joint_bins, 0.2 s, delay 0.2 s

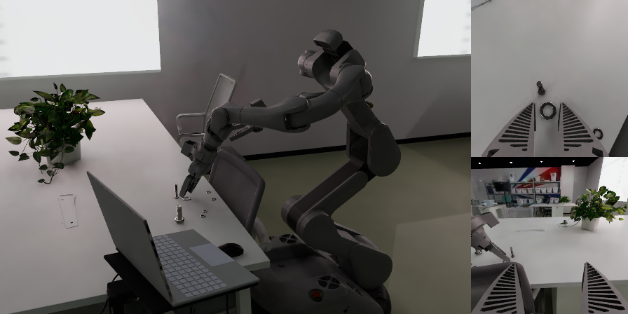R joints -127 4 8 -164 5 -16 5, 349 -266 183, 95 -3 -32, -3 -100 -1, 119. L joints -24 27 85 -83 -86 58 11, 600 -50 33, 30 -36 -88, -77 -64 0, 46. Camera 1030 1682 829, -33 -88 -34, -94 35 0

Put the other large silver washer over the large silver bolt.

128 128 128 128 128 128 128 252 128 128 128 128 128 128 128 101
